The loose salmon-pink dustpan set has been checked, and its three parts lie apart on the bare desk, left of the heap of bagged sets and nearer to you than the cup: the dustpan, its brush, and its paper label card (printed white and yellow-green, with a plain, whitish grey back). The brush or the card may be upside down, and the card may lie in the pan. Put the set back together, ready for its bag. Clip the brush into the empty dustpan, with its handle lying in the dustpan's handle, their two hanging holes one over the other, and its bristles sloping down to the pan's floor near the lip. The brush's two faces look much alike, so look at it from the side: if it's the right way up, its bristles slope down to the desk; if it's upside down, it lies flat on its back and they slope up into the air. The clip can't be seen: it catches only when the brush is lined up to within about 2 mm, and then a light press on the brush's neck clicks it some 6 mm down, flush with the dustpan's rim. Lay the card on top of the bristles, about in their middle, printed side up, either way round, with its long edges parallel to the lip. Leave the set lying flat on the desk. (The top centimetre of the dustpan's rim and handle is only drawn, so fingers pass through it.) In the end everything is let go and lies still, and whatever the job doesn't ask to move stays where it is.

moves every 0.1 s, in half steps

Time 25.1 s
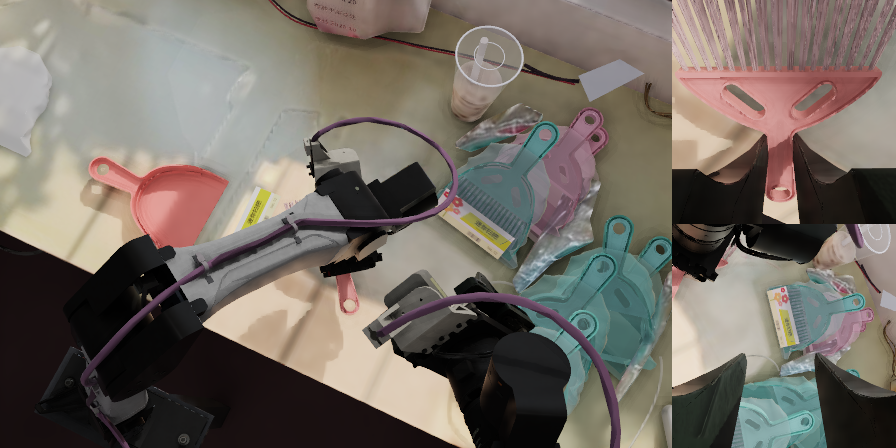C574 R531674284479550584570448549051 L501726304491597523598505519018

R492502506503496497500 L445364573504560485490
R483504510506490495500 L425352587503578488490
R440514532520470482500 L414346587502590490490
R394522548534452469500 L415346584504600489490
R358538560545438458500 L416350582504602489490
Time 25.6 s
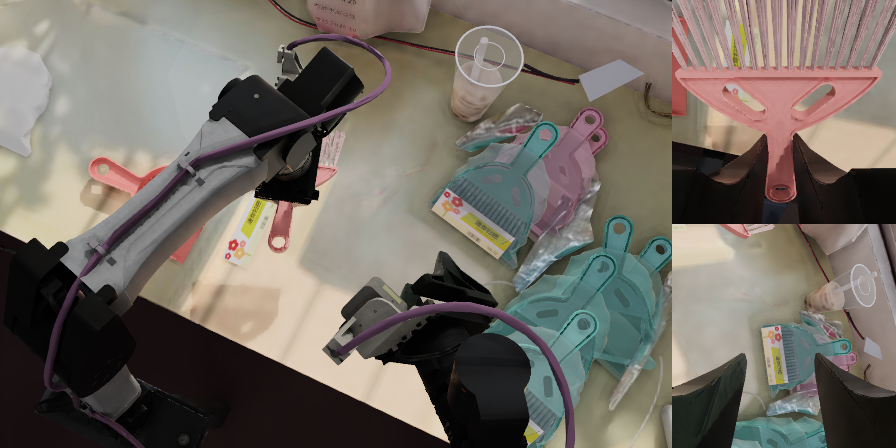C574 R519673291465537586556434550051 L483702321501598521598503479018

R351552569550436451500 L419354578506604489490
R348566575556438449500 L442392570508590488490
R345572574559440447500 L464440560505576491490
R341570572563442450500 L489484534499554494490
R339570571565444455500 L503500521499534492490
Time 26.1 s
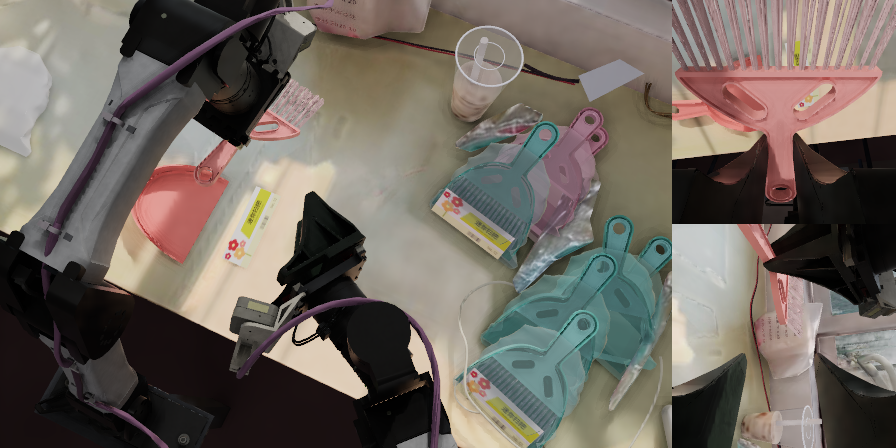C574 R487681309437510577516405525051 L471688333511598519580502441018

R364562555556454464500 L509494509502520490490
R387546542546462471500 L508488507502512490490
R426500527535476484500 L504488505502506490490
R455478516525486493500 L504488505500504491490
R473478508514492496500 L503488503500504491490
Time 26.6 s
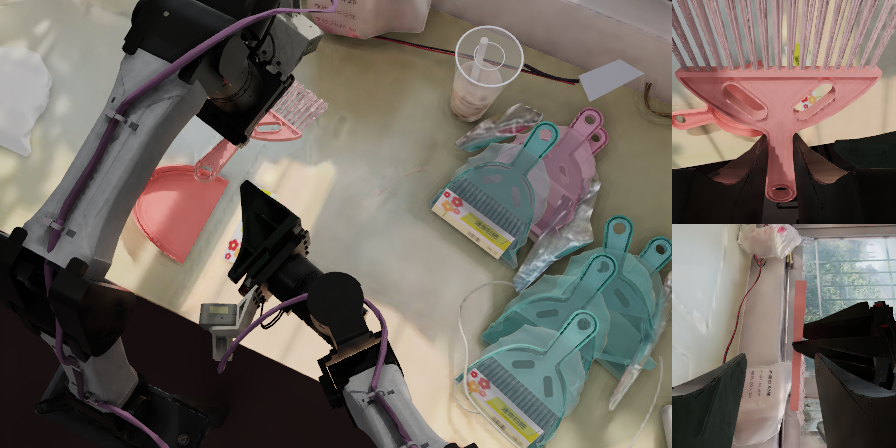C574 R472690315425504566499400505051 L471688334513597518577502436018

R479482507508496499500 L503488503500502491490
R482488508506496499500 L503488503502502490490
R484490507 L503486503503502492490
R484490507 L503488503501502493490
R484490509 L503488501501502493490
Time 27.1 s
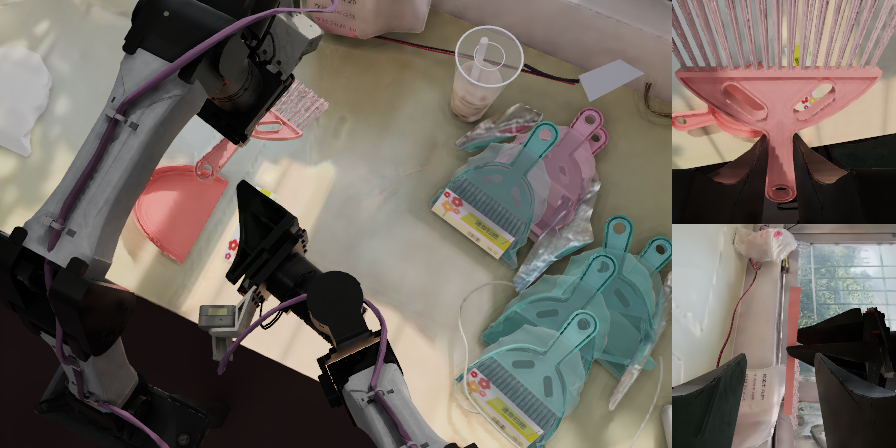C574 R471690315424504564498400503051 L472688334513597518577502436018

R484490509 L503488501500502491490
R484490509 L503488501501502493490
R484490509 L503488501501502493490
R486490508 L503488501501502493490
R487490510 L503488501501502493490
R488494508 L503488501501502493490
R490496507 L503488501501502493490
R490496507 L503488501501502493490
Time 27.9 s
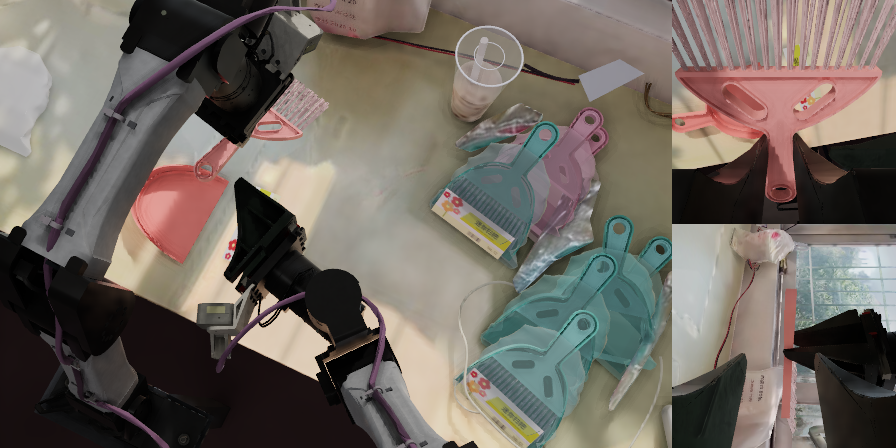C574 R470689315423503564498400503051 L472688334515597518576500436018

R489496505 L503488501
R490496507 L503488501
R492496506 L503488501
R492496506 L501488502
R492496506 L501488502
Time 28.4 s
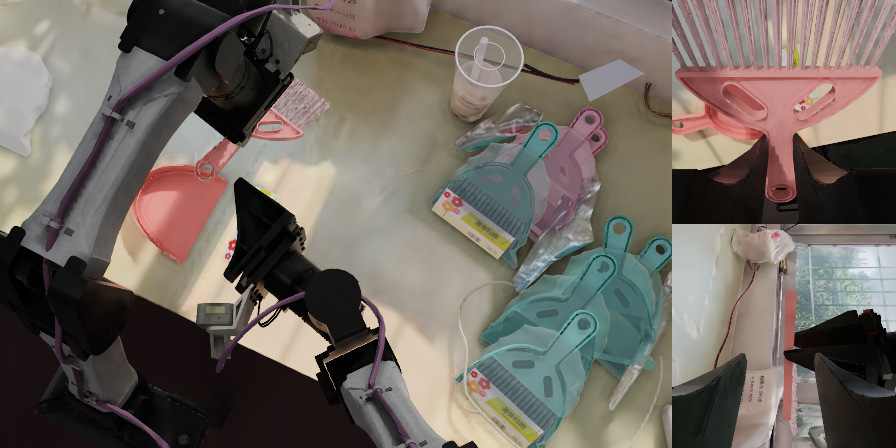C574 R470689315423503564498400503051 L472688334516597517576499435018

R492496506 L501488502
R492496506 L501490502
R493496503 L501490502
R495498502 L500492500
L500492500
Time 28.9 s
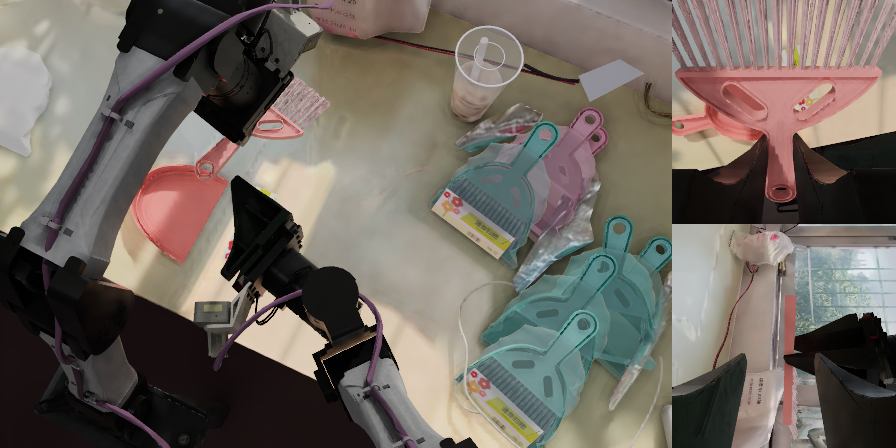C574 R469689316423503564498400502051 L472688334516597518576499435018

L500492500
L500492500
R498496501 L500492500
L500492500
L500492500
L500492500
L500492500
L499494498
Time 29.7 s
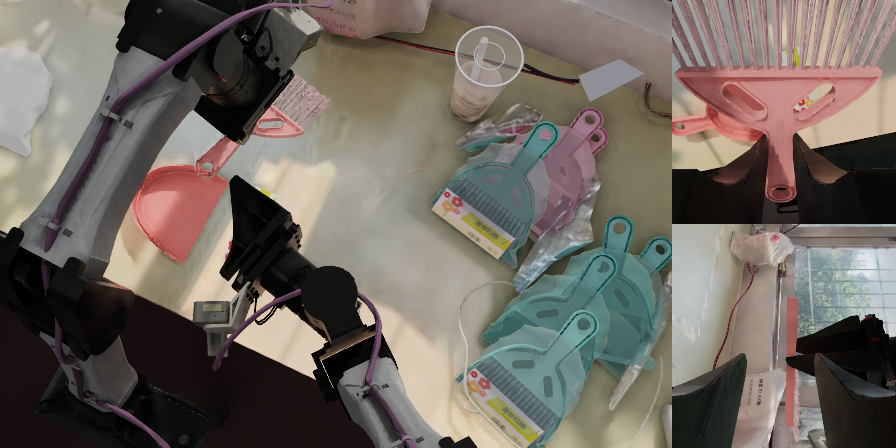C574 R469689316423503564498400502051 L472687335517597518576499435018

L499496498
L499496498
L499496498
R497500503 L497502499
R493498508 L497508499498502501490
R475496522 L497508497
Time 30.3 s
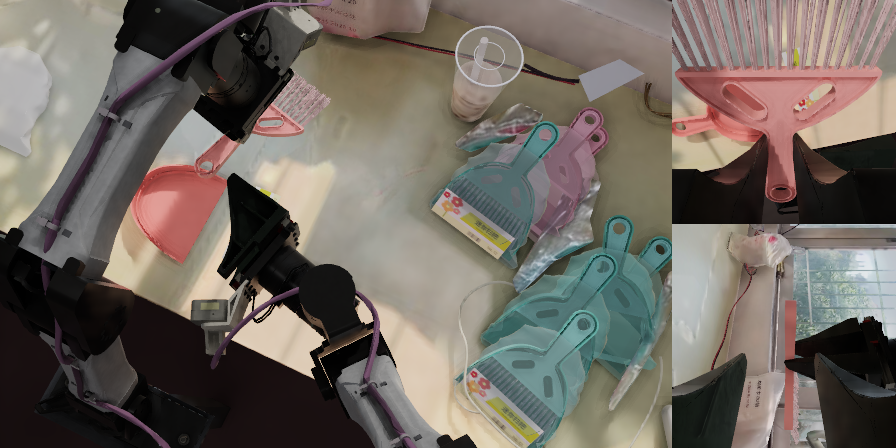C574 R468688317423502563499400501051 L472687335517597519576499435018

R461496535497502499500 L498508496
R455498540495504498500 L498508496
R459498540497506497500 L498508496
R476500530497506499500 L498508496
R492502521497506499500 L498508496
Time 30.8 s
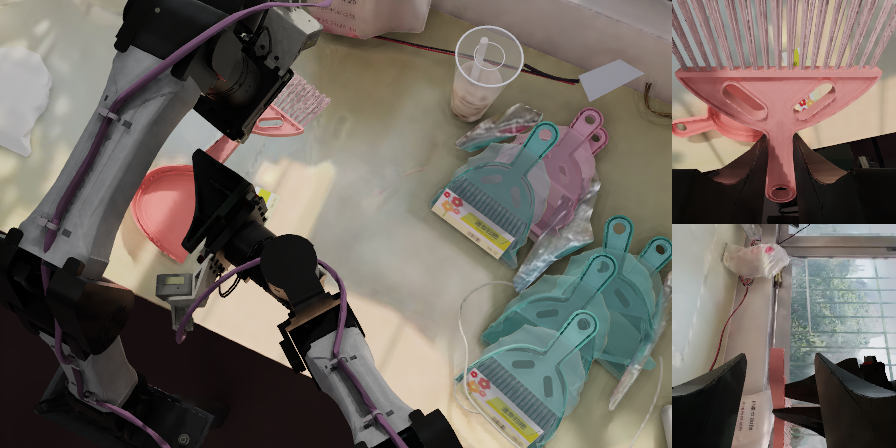C574 R459686323422503562498400502051 L472687335517597518575499434018

R503508512497506497500 L498508496
R506508508 L498506496
R504508505 L499504498
R504508505
R504508505
R504508505
R504508505
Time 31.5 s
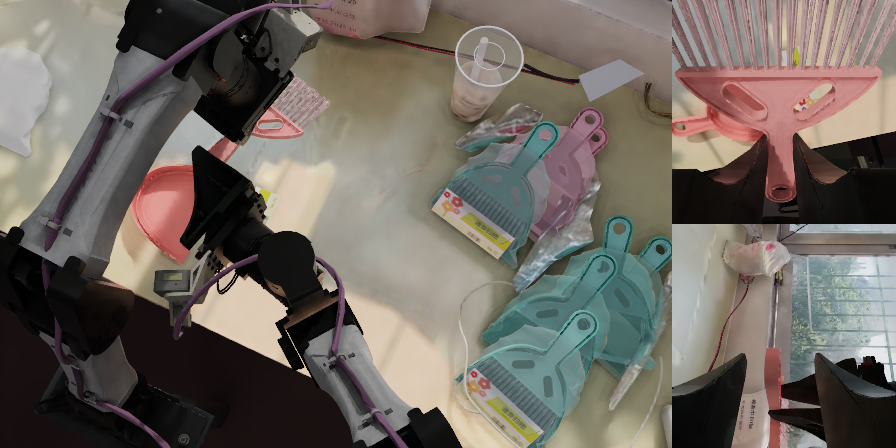C574 R458686324423503563498400502051 L472688335517597518575499434018

R504508505
R503506503
R503504503
hold
hold
hold
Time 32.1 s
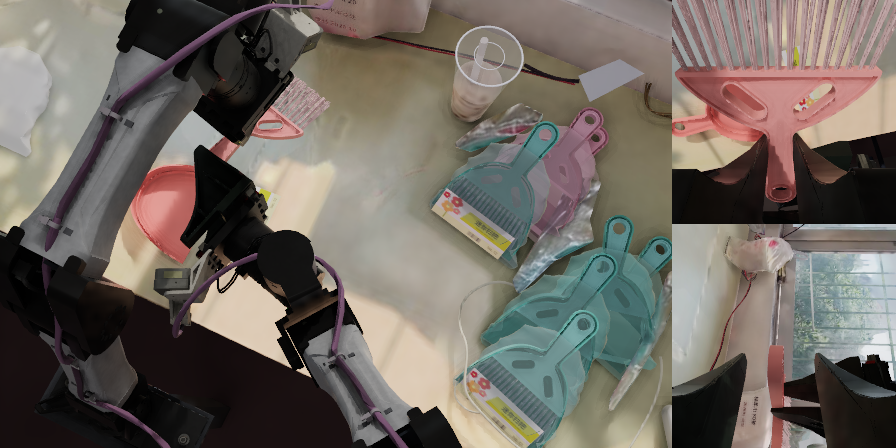C574 R459687324423504564497400503051 L472688335517597517575499434018

R500502500500500500460
R500502500500500500460
R500502500500500500468
R500498500500500500488
R500496500501500502493
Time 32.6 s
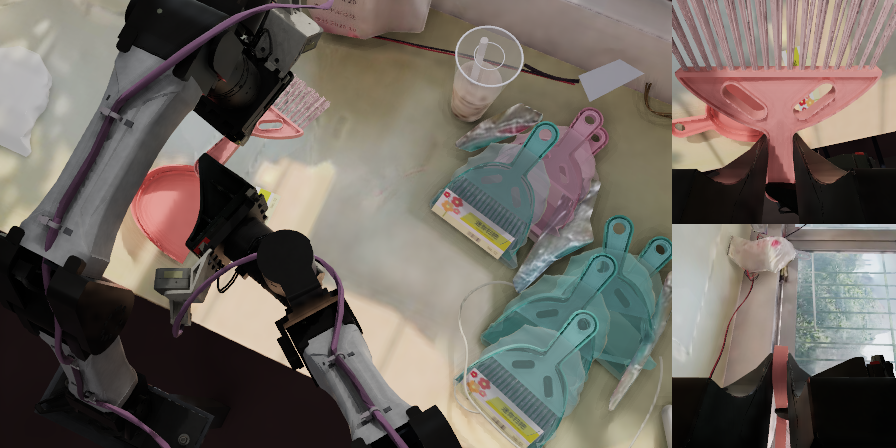C574 R459688325424505564497400504008 L472688335517597517575499434018

R500496500501500502493
R500496500501500502493
R500496500 L500500500500498500530
R500496500 L500500500500500500530
R500496500 L500500500500500500523
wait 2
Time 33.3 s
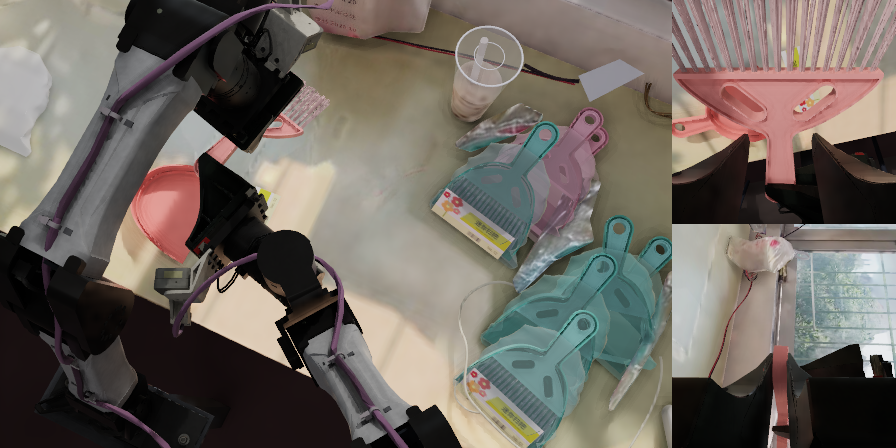C574 R459687325424504564497400503008 L472688335517597517575499434046

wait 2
R502498499494500505493 L495490502503500497500
R502498499487500510493 L488482508505498496500
R500494500460500533493 L471454519512500488500
R502490499435502556493 L461428531520500482500
R503482501412502577493 L446424507519502485500
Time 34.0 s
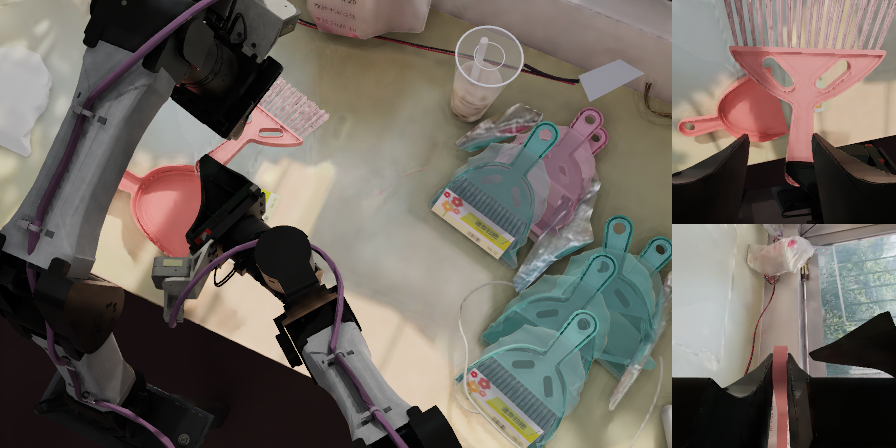C574 R458690325424507564513404526008 L466683338521595523577498436046

R506472499397504593493 L442432474517504488500
R508460499390504602493 L428458423506508495500
R513454499387506606493 L412484388496508500500
R515452500385506609493 L420498396492508501500
R514454496383504610493 L437500419492508501500
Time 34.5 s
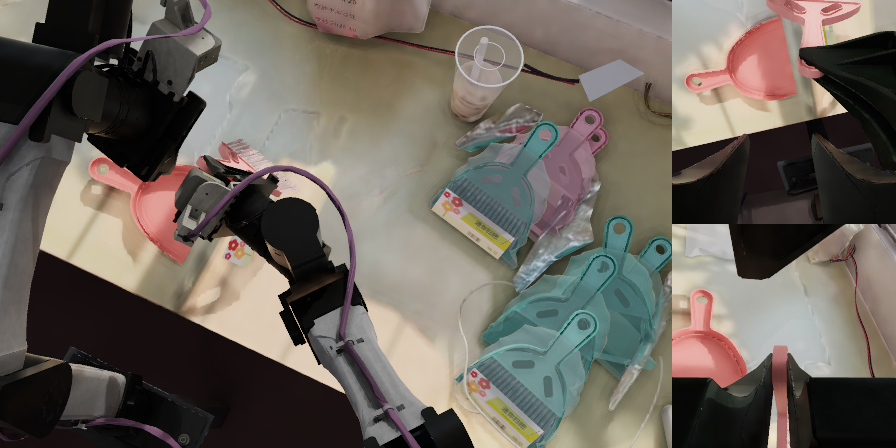C574 R459690327425507565559464572008 L449675322524593527577498437046

R510460493383502610493 L469504455494508501500
R509470491381502611493 L487508477494508501500
R507482492378500610493 L499510492496506500500
R505496496376500609493 L499508494496504500500
R505504498373498608493 L504510494
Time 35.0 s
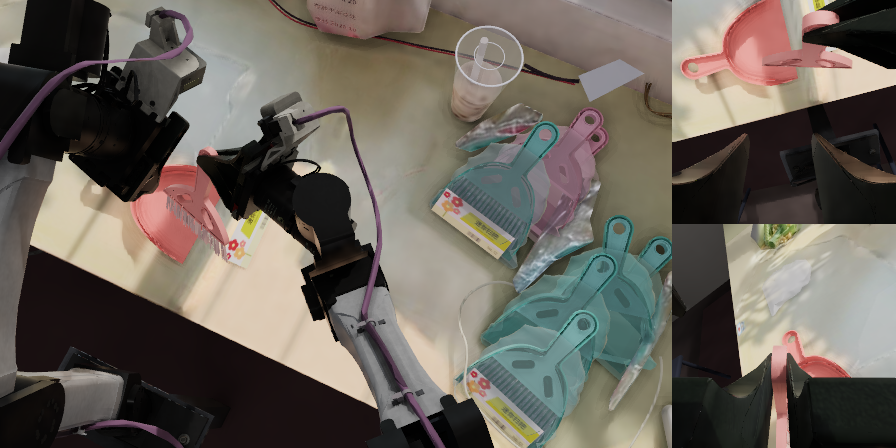C574 R460686327425503566559549564008 L446676318524594525576498435046

R505506498373498608493 L508512494494502501500
R507502497383500601493 L520524495493502503500
R507498497392500592493 L529536496491500504500
R509500496420498567493 L529538496490500507500
R512508497443498543493 L522532495490496507500
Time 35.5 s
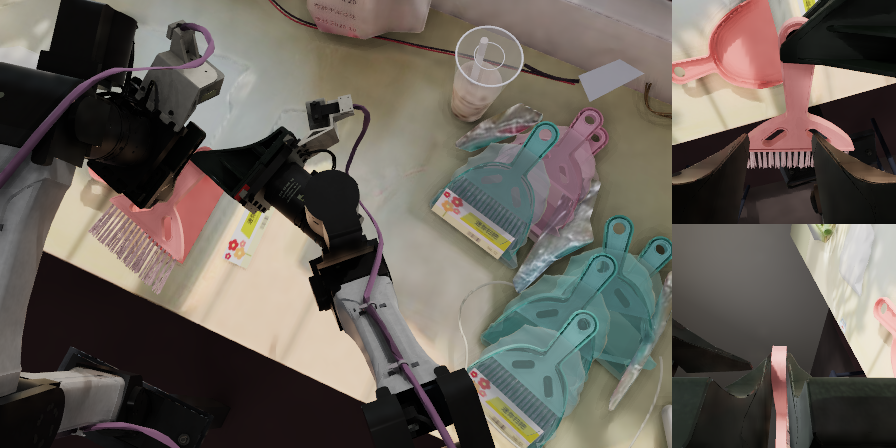C574 R459686328425502566509599508008 L450680317524595521574496433046

R514512498466498522493 L513522499494496507500
R514514498481498511493 L505516502494496505500
R514516498489500505493 L502512504495498504500
R514518498492500501493 L502510504495498504500
R514520498493500499493 L502510504495498504500
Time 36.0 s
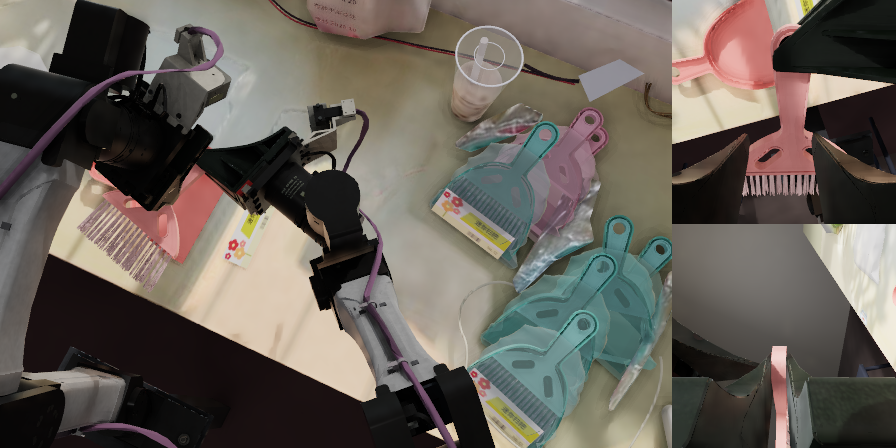C574 R459685327424502565501600499008 L451681316523595520575496434046

R514520498493500499493 L502510504
R514520498495500498493 L502510504
R514520498495500498493 L502510504
R514520498495500498493 L502508504
R514520498495500498493 L501506502
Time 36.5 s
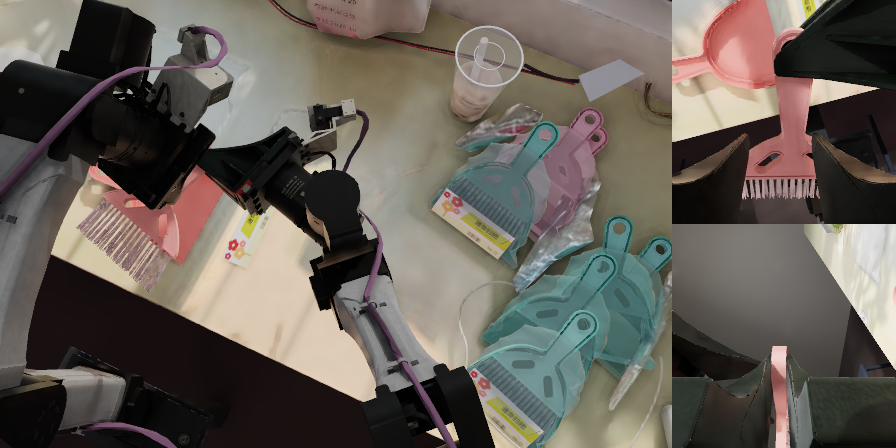C574 R459685327424502565501600499008 L451682317521596519576496435046

R514520498495500498493
R514520498495500498493
R514520498495500498493
R513520499
R509520496
